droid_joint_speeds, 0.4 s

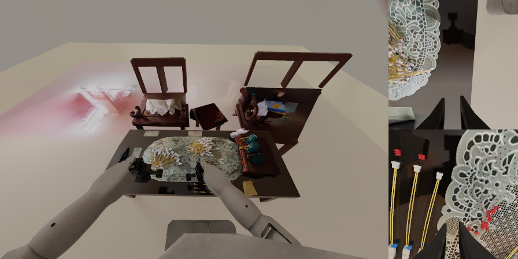R joints -8 -11 42 84 74 -26 82, 417 8 48, 0 0 -100, 97 24 0, 14. L joints -8 53 -20 -111 -41 27 80, 377 337 174, -1 0 -100, -100 2 1, 17. Torso joints -415. Base. Camera 158 59 914, 63 0 -78, 1 -100 0

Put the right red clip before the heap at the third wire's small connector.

[-0.10, -0.10, 0.01, -0.06, -0.15, 0.09, -0.02, 0.85, 0.00, 0.00, 0.00, 0.00, 0.00, 0.00, 0.00, 0.80, 0.000, 0.000, 0.000, 0.000]
